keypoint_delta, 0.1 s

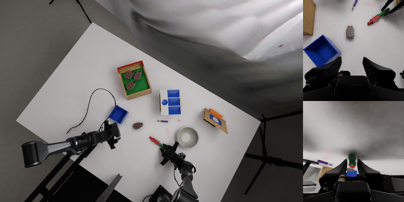R 83 1167 -78, -47 76 45, -59 11 -80, 29. L -204 1086 11, 41 90 12, 29 0 -96, 61. Camera 1187, 0 98 19, 100 0 0

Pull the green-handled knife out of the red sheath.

R499501500500502496507502502 L500500500501500496499500504
